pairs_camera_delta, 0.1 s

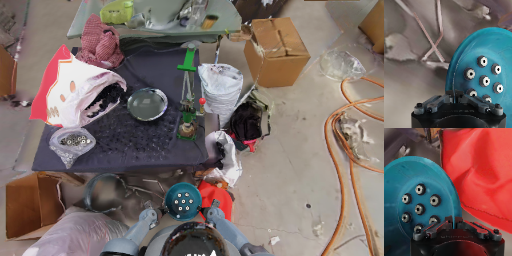R 39 548 1473, -32 19 93, 83 53 18, 4. L -156 554 1465, 30 20 93, 82 -55 -15, 4. Camera 1181, 1 -48 -88

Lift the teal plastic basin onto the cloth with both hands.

R: position x=-4 y=-32 z=-52 rotation rx=+0.6 ry=-0.1 rz=+0.1 grip=-4 | L: position x=-4 y=-32 z=-52 rotation rx=+0.9 ry=-0.1 rz=-0.1 grip=-4
